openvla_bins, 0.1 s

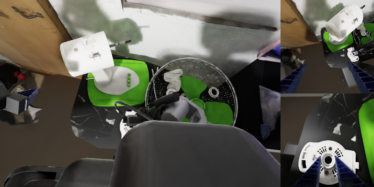R -43 148 873, -67 30 68, -11 -94 32, 34. L -287 -27 429, 16 -31 94, 94 34 -5, 103. Camera 930, 0 -24 -97

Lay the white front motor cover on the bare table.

128 128 128 128 128 128 0 128 128 128 128 128 128 255
